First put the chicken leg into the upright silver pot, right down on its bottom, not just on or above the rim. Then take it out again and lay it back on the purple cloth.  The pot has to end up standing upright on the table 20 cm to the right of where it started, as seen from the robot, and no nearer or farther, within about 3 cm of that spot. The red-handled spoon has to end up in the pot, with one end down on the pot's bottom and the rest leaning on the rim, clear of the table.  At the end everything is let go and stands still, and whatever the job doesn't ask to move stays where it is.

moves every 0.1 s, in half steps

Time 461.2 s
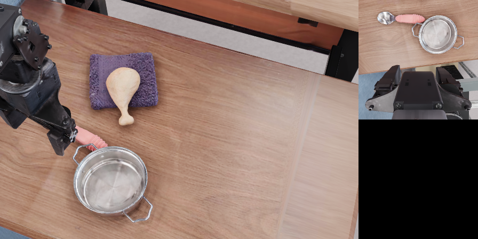C558 R461609316496600503414495550056

R508508521504492496500
R514520538507486495500
R520530553509482495500
R525532563509480493500
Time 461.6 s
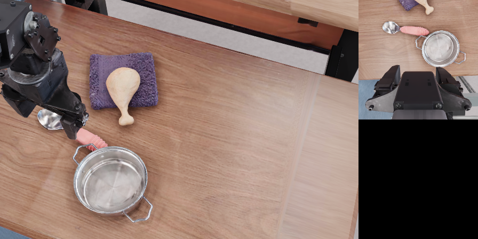C558 R464612323498600509409494540056

R526532559509482493500
R526532557509482493500
R525534561511480493500
R526534559511480493500
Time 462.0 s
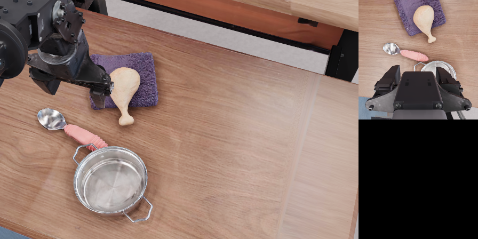C558 R469617336502598519403497526056

R526536559509482495500
R525538561510482497500
R526540559510482497500
R522544553510484499500
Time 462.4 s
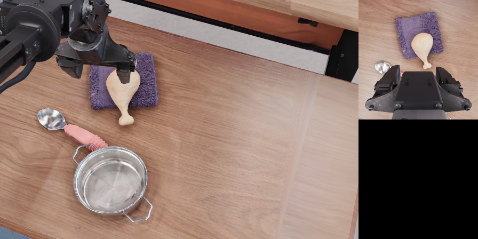C558 R474622348503596528401500510056

R517542544508488499500
R514540536506492501500
R511534529504492500500
R510528521504494500500
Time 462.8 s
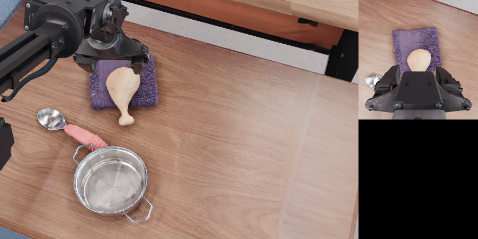C558 R477628355502594533400501503056

R506526515
R503524510502498502500
R501522506
R502520504
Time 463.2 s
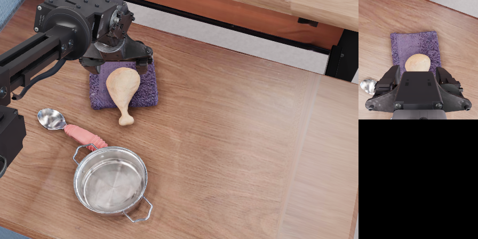C558 R478631357501594534400501500056

R501522506
R499522506500500500500
R499518506
R498512502
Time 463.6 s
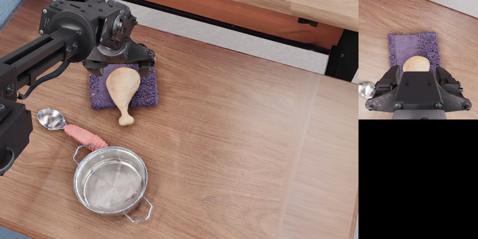C558 R479634357501594534400501500056

R498508500
R498506502
R498506502
R498506500
R498504500
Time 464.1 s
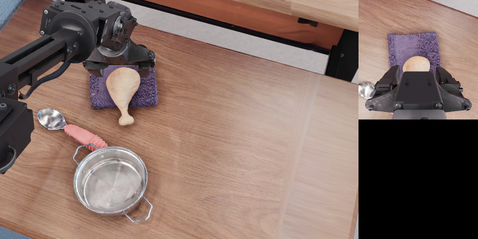C558 R479634358501594534400501501056

hold
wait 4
R492516499502498500500
R488530497
R490524497
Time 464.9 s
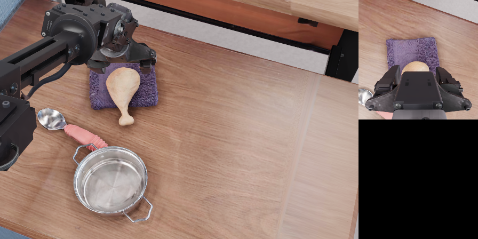C558 R479636359502592538400502501056

R495528493
R494528495
R495530493
R494526495
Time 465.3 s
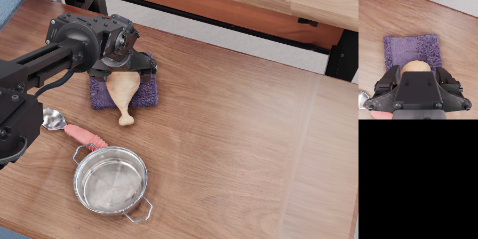C558 R479640359502592538400502501056

R494522495
R494518495
R494518495
R496520496
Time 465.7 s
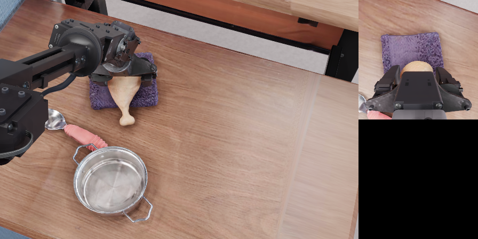C558 R479643360502592538400502501056

R497518494
R495512493
R494506495
R494502497
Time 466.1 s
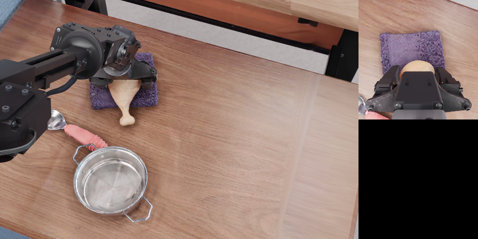C558 R479645359502593538400501501056

R494502495
R496504496
R496502498
hold
hold
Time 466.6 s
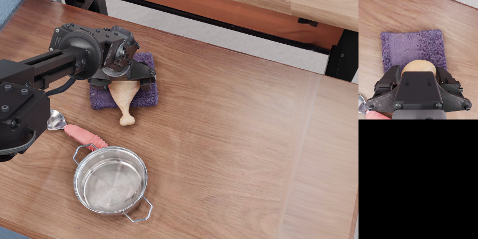C558 R478645359501593538400501500056

hold
hold
R500500498500500500460
R502500500500500500460
R502500500500500500460
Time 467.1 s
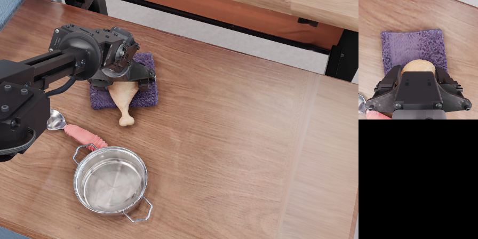C558 R478645359501593537400501500051

R500500500500500500460
R500500500500500500460
R506480503
R511462505
R510438487496502502490
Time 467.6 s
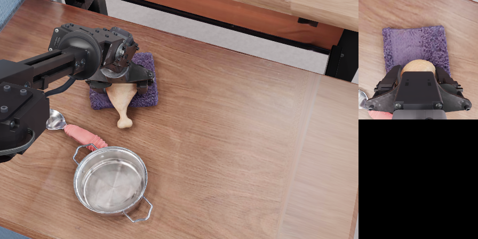C558 R477644357499594533400499499051

R504422468490502501490
R503432452484500498490
R503460436478502498490
R504478446480504498490
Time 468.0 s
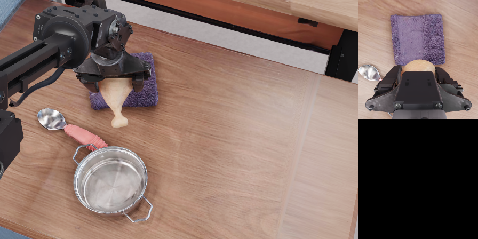C558 R477634349500597523400500498051

R501488440478504500490
R502492432474504499490
R500494442478502500490
R500494442480502500490
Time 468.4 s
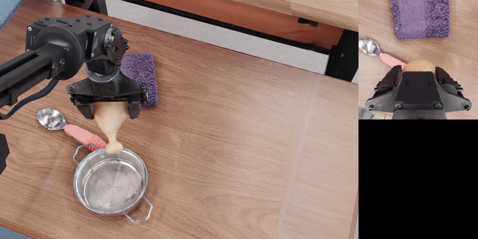C558 R476634337499600507400500497051

R500494432474502499490
R503494440478504500490
R501498452484504498490
R501502454484504498490
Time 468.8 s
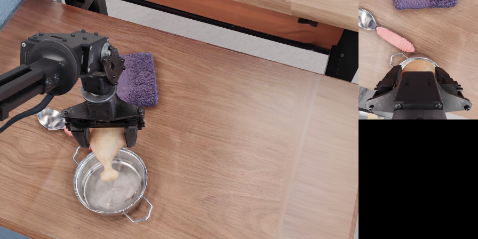C558 R476634327499600493400499497051

R501502458484504498490
R502502466488504499490
R503500472490502499490
R504502478492502499490
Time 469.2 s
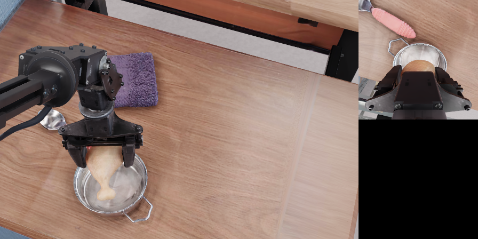C558 R475636321499599485400499498051

R504506484494502499490
R503508488
R503510488496504500490
R504512486494502499490
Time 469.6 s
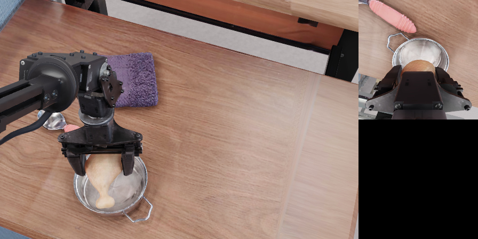C558 R475637318499598482400499498051

R505510491
R505506494
R504502496
R504500496
R504500498
R504500498
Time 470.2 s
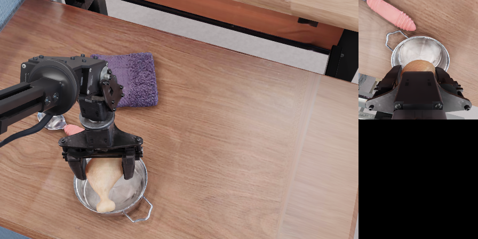C558 R475638318499598481400499498051

hold
hold
hold
hold
R498514498496500500490
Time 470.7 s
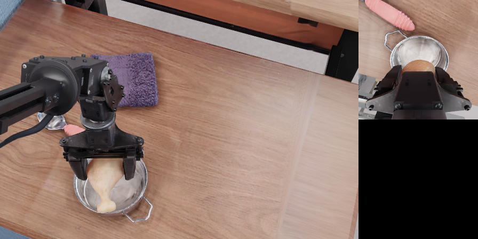C558 R476638318500598481400499499051

R496526496492502499490
R496522498492500499490
R498518500
R498518502
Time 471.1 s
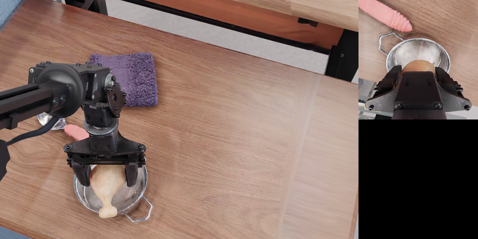C558 R476642317500597478400500500051

R498518500
R498516498
R498514500
R498516502
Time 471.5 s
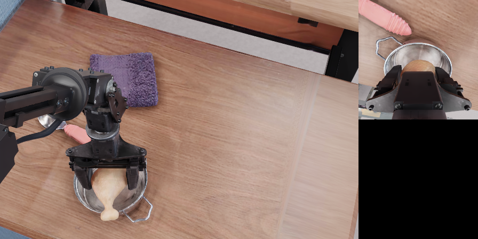C558 R476645317500597478400500500051

R498516500
R498514498
R498508500
R498502502
